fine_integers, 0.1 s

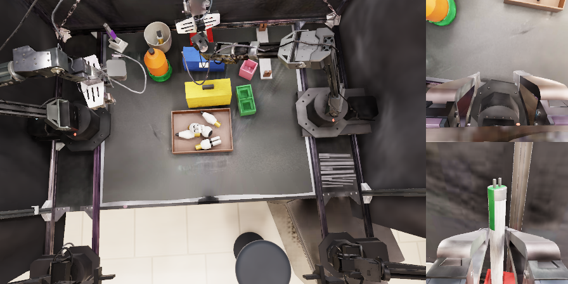R 367 19 226, 97 21 -15, 21 -98 1, 18. L 33 281 254, 3 -15 -99, -99 -15 0, 42. Camera -287 -21 1020, 19 -1 -98, -6 -100 0
36731,1873,22583,-22772,-2522,-19514,1758,3344,28140,25362,23107,-19785,1745,4171

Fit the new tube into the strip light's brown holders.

36630,1973,28415,-22557,-2193,-19423,0,3336,28154,25355,23107,-19776,1745,4216
